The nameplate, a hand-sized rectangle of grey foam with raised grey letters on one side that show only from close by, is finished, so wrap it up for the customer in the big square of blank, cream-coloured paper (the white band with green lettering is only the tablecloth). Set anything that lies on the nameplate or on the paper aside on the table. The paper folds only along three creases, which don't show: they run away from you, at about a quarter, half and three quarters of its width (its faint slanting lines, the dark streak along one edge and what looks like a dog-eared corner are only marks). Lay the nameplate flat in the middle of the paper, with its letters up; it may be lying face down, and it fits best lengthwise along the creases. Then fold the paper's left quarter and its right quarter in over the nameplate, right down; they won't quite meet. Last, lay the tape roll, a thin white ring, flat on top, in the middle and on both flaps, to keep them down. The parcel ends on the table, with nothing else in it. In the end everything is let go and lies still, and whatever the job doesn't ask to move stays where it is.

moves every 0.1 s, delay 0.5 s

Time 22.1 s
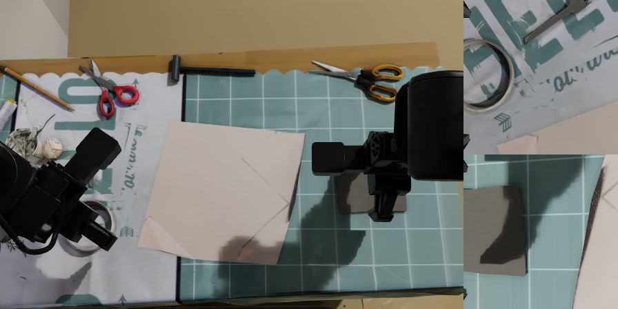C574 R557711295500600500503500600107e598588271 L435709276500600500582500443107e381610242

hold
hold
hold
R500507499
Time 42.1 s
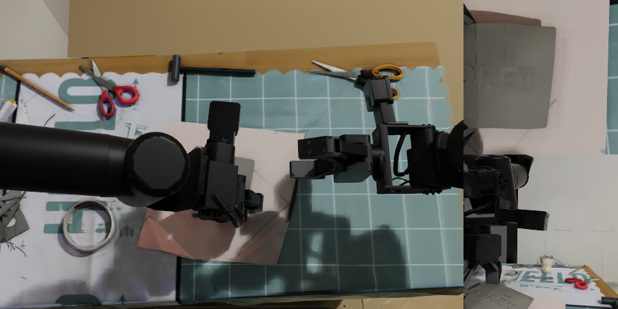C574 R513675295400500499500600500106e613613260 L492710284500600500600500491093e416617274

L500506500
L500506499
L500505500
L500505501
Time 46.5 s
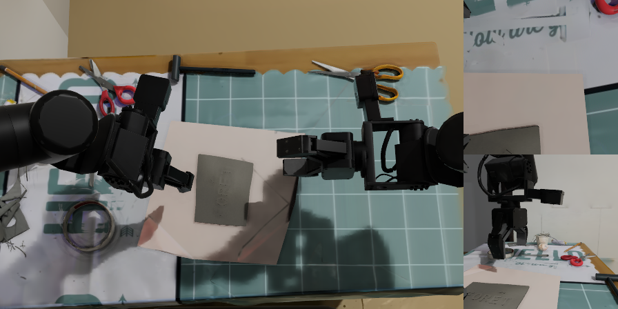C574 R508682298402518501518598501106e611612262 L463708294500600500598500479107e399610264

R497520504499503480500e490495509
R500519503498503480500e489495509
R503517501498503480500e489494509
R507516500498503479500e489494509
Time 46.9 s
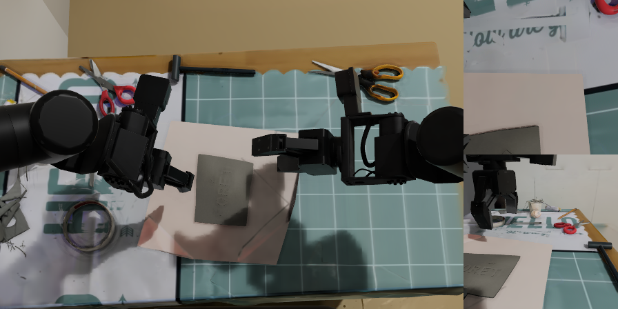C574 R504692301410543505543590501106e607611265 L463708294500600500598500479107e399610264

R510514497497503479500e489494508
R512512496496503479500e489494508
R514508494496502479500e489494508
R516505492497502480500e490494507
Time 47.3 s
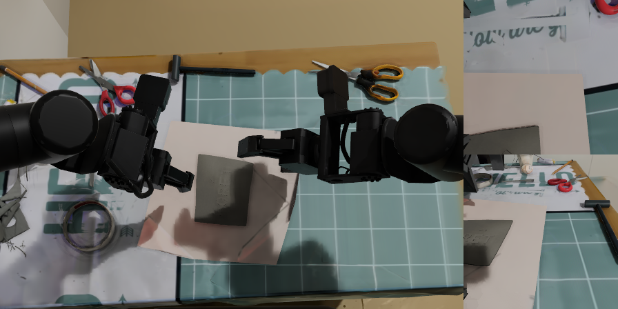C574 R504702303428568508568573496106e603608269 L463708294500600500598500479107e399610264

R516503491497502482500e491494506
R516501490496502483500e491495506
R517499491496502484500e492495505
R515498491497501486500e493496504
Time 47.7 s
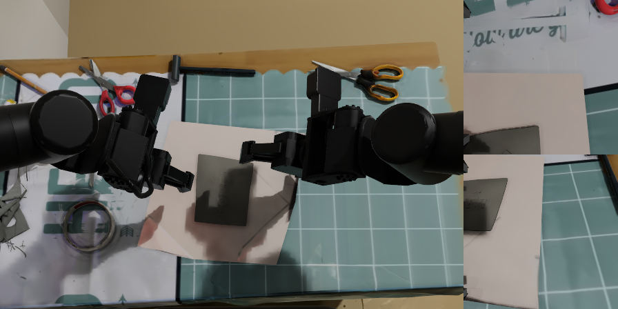C574 R510708301455589507588546489106e599606272 L463708294500600500598500479107e399610264

R512497492498501488500e494496504
R509496493498501491500e495497503
R506496495498501494500e496498502
R504498498499501496500e498499501
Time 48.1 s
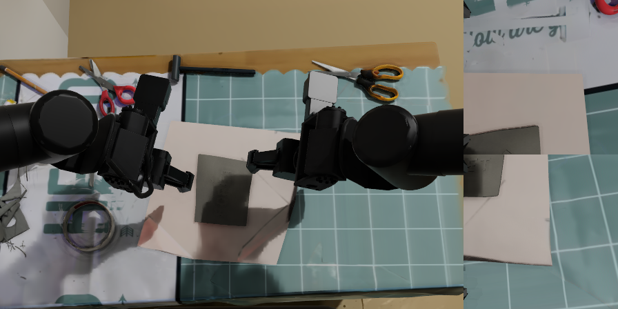C574 R520710297484599503597516484106e595604274 L463708294500600500598500479107e399610264

Re498499501
hold
hold
hold
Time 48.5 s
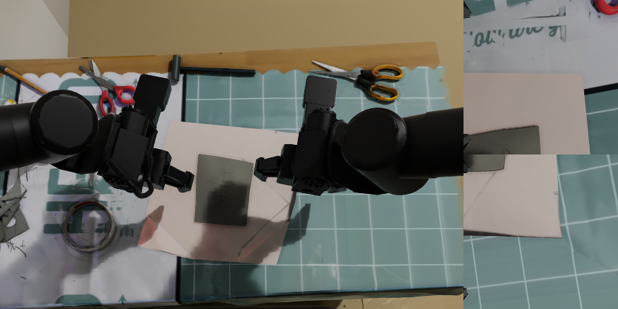C574 R525709294499600500598501482106e593603275 L463708294500600500598500479107e399610264

hold
R499504500500500500460 L500505501500500500460
R499508500500500500460 L500509501500500500460
R500510499500500500460e505518497 L501510499499501501460
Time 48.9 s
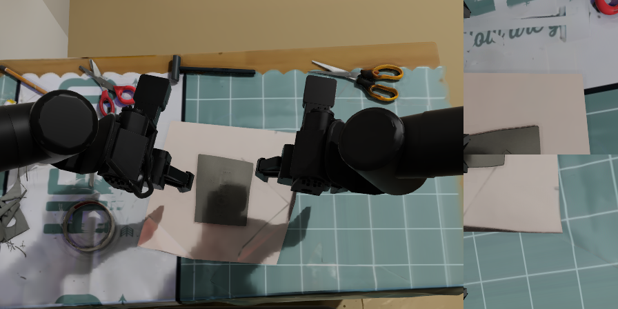C574 R525709294500600500598500482106e592602276 L463708294500600500598500479107e399610264

R500507499500500500460e508520495 L501507498499501501460
R499506498499501501460 L501505498499501500460
R499505500500501500465 L500506498499500500465
R500506500500501500480 L500507498499500500481
R500506500500500500492e505515496 L501507498500501500492
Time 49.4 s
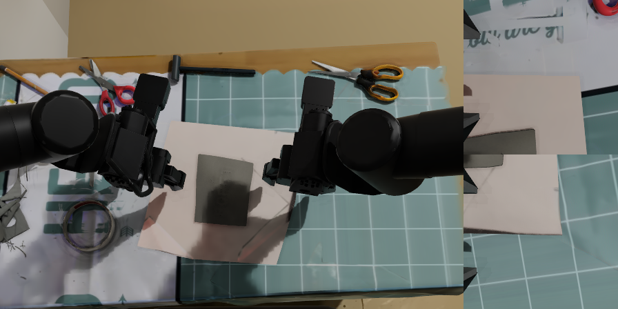C574 R525711294501600501599499483064e592604276 L462711295500600501598500480065e399611264

R500506500e506517495 L501506498
R499506498 L502506497
R499503499 L501504497
L501502497
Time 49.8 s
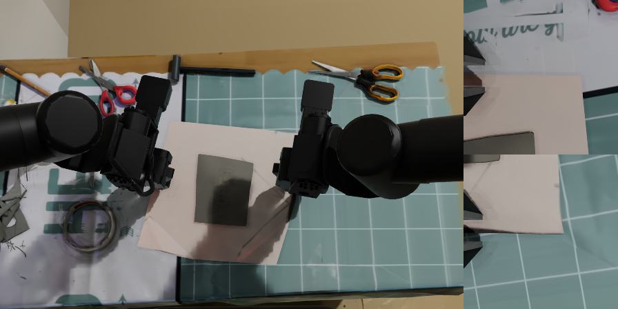C574 R525713294500600500598500482021e593609275 L462712296500600500598500479022e400612265

L501501498
L501501498
L501501498
L501501498
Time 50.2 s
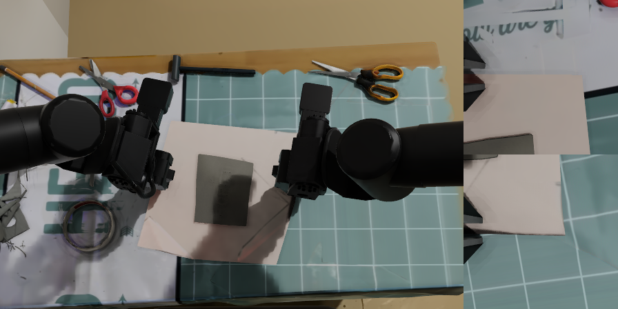C574 R524715293500600500598500482016e594613274 L462714296500600501598500479017e400613265

L501501498
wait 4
R501500500500500500483 L500500500500500500484
R501500500500500500483 L500500500500500500484
R501500500500500500492 L499500500500500500493
R501500500500500500492 L499500500500500500493
R501500500500500500492 L499500500500500500493
hold
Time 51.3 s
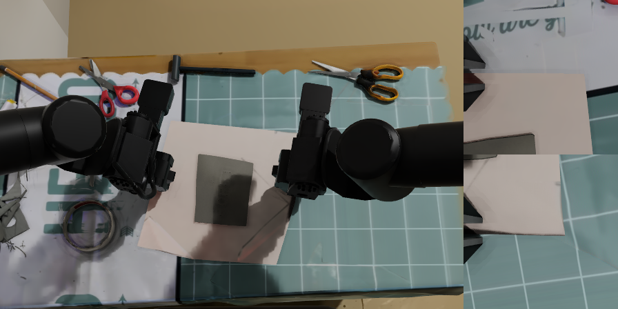C574 R524715294500600500598500482013e594613274 L463714295500600500598500479013e401613265

R501493500 L499493500
R500486500 L499486500
R499482502 L500482502499499500493
R499481503502500500492e508499495 L500482503497499501493
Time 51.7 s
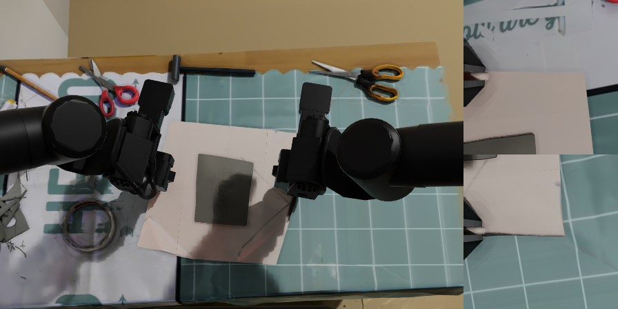C574 R524715294500600500598500482009e594613274 L463714295500600500598500479009e401613265

R497481502504500501492e509502494 L502483503496499500493
R494483501504500502492 L504484503497499499493
R492486501504499503492 L507487502496498498493
R490486503504498504492 L509488501496497496493
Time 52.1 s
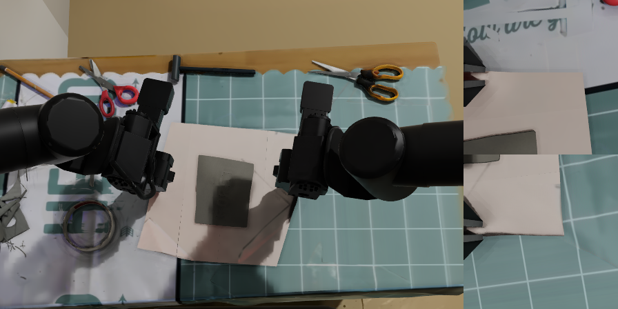C574 R524712293500600500598500482009e596612273 L463711294500600499598500479009e400611265

R487488503504497506492 L511490502496497495493
R485489504504497507492 L512491501496496494493
R484491503504497507492e503505497 L514493501497495493493
R482492503504496507492e502506498 L516494500497495493493
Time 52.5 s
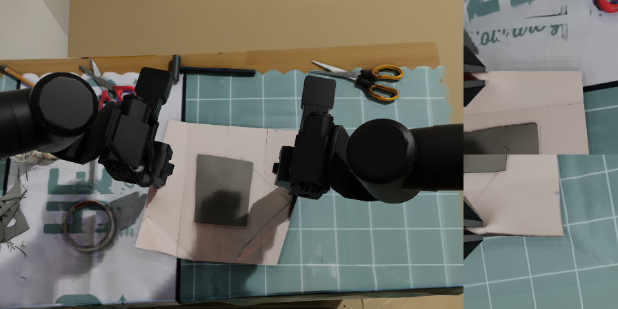C574 R523705293499600504599502483009e599611272 L464705294501600493598498480009e400608266

R479496501502496508492 L517497499497494492493
R478497502502495509492 L519499499498493491493
R477501503501495510492 L519501498499493491493
R477504502500495510492 L521503497500493491493
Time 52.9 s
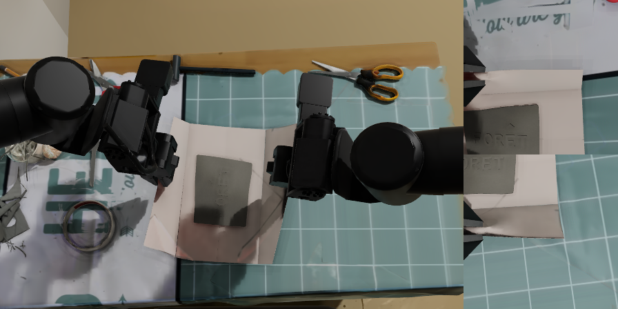C574 R518700295490599510599512488009e600610271 L469701294510599487598488486009e401608266

R478508502499495509492 L520507497501493491493
R479511502498495509492 L518510497502494490493
R483514502498496508492 L514513497503495491493
R487515501497497506492 L511513498503495493493
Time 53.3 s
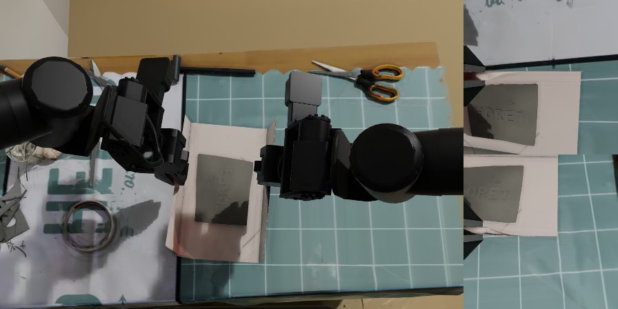C574 R509700295476596511597525495009e600613271 L477701294523596486597476496009e400610265

R491512500498498504492 L508510498502497496493
R494511500498499502492 L505509499502498498493
R496511500498499502492 L504508499502499498493e498510496
R497510499 L503507499502499498493
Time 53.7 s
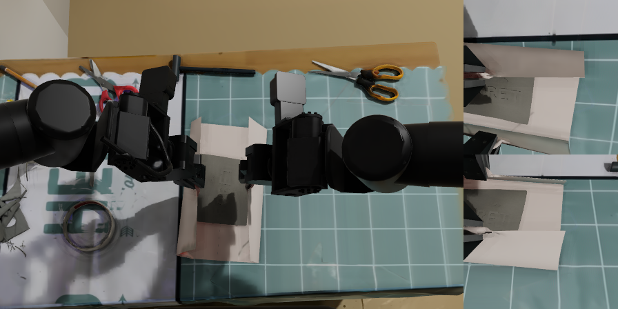C574 R501704296463593507593537501009e597616272 L484705294537593492593463503009e398614263

R498508499498499501492 L502506499
R498507499 L501506499501499499493
R499506499 L501504499
R498505499 L501504499501500500493
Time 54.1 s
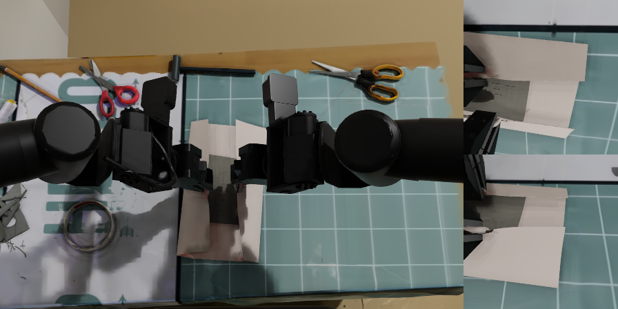C574 R498708296459591503591541502009e595618272 L486709293541591497591459505009e397618262

R498505500498500500492 L501504500502500500493
R499506499 L501504499502499500493
R499505499 L501503499
R498503499
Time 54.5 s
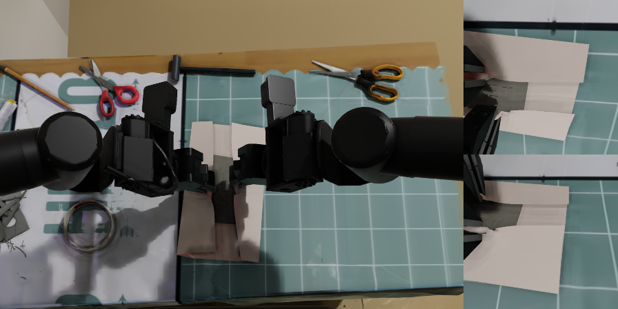C574 R498710296458591502591542502009e594619273 L487710293542591499591458505009e397620261

R498501499
hold
hold
hold
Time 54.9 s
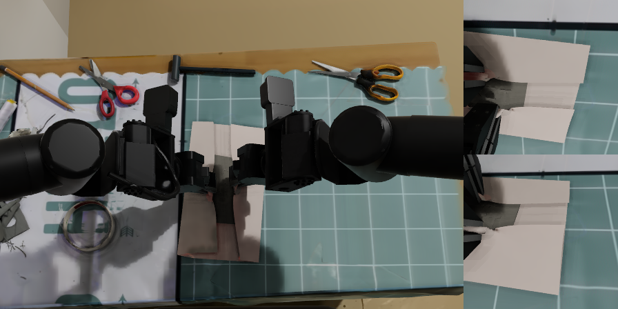C574 R498712296458591500591542501009e593620273 L487712293542591502591458504009e397621260

hold
R499500499499500501514 L500500500501500500514
R499499499499500501512 L500499500501500500513
R502490499500500500508 L498490500500500500509
R505480500 L495481501
R508474503 L493475504
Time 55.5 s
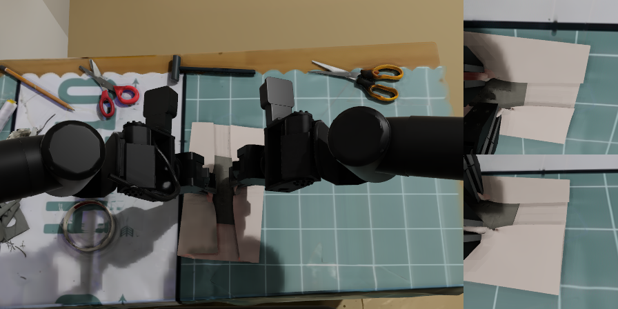C574 R498713296458591500591542501009e592620273 L487712293542591502591458505009e397621260

R510474503 L491474504
R506484502 L494484503
R502493502 L499494503
R500497501
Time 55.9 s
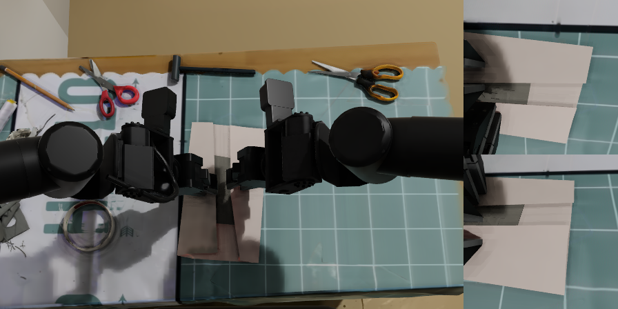C574 R498710295458591499591542500019e594619273 L486709292542591501591458505019e395620259

R500498502
R500498502
R501498502
R500498502
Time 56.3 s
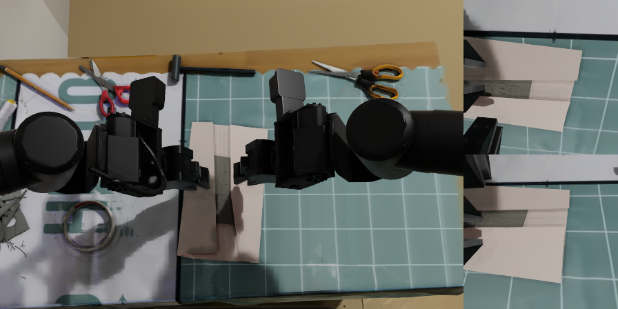C574 R501704295458591500591542501019e597616272 L484703293542591502591458505019e393616257

hold
hold
hold
hold
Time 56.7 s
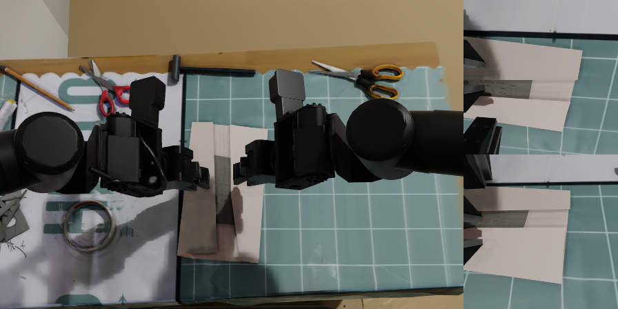C574 R501704295458591499591542501019e597616272 L484703293542591502591458505019e393616257

hold
hold
hold
hold
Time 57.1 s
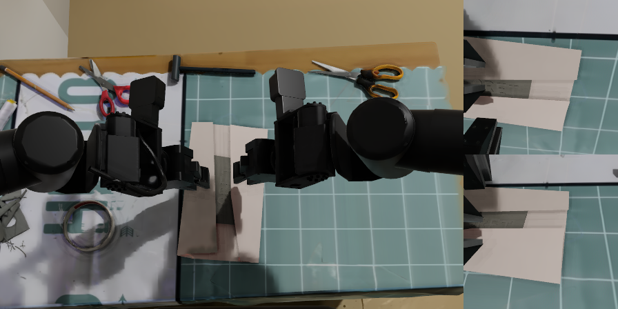C574 R501703296458591500591542501019e597616272 L484703293542591502591458505019e393616257

hold
hold
hold
hold
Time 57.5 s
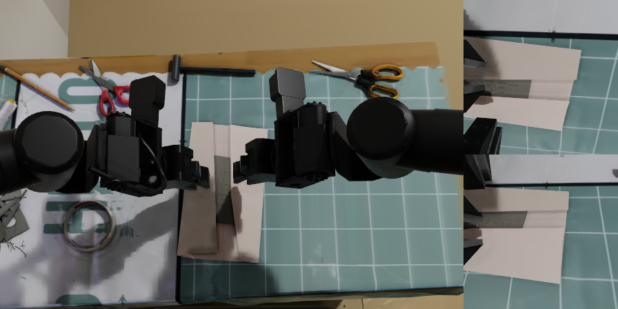C574 R501703296458591500591542501019e597616272 L484703293542591502591458505019e393616257

hold
hold
hold
hold
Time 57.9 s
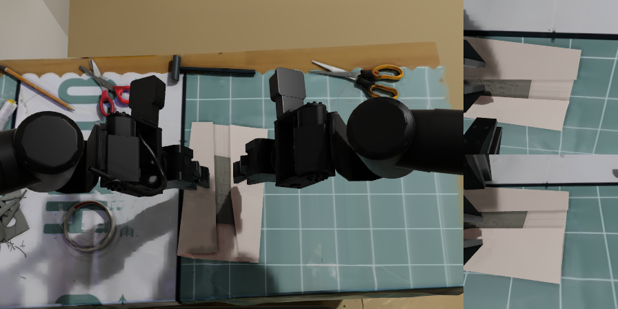C574 R501703296458591500591542501019e597616272 L484703293542591502591458504019e393616257

hold
L488501497500502502500e495497496
L458503489501506510500e484491485
L424505479502509519500e473485471
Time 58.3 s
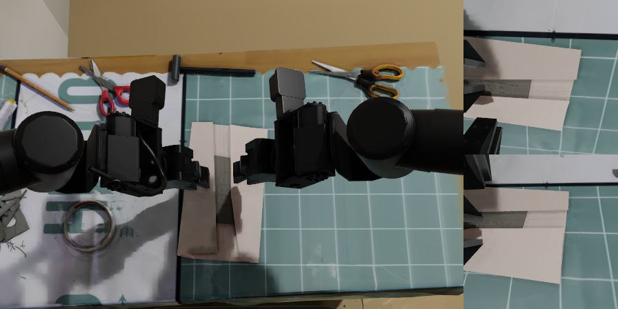C574 R501703296458591500591542501019e597616272 L484703293542591502591458504019e392616257

L406502472502510523500e468483461
L406499469502510523500e470485456
L422496472501509519500e476490460
L452496481500505511500e486495473
L482498493500501504500e495498489
L497500498
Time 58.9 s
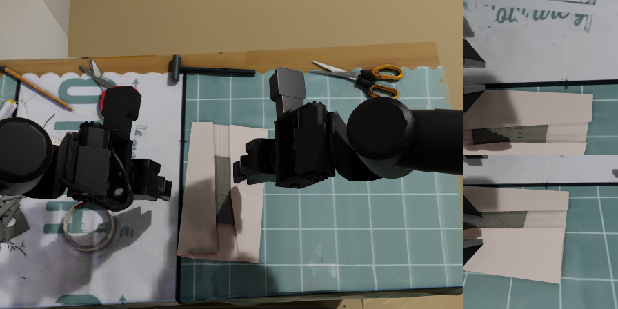C574 R501703296458591500591542501019e597616272 L462704287523597500597477494019e386613249

hold
hold
hold
hold
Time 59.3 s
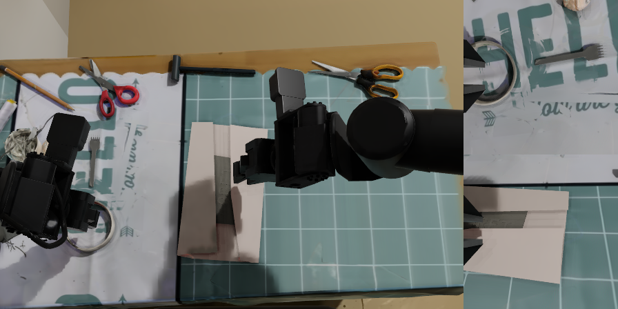C574 R501703296458591500591542501019e597616272 L435703277500600500599500483019e378609236

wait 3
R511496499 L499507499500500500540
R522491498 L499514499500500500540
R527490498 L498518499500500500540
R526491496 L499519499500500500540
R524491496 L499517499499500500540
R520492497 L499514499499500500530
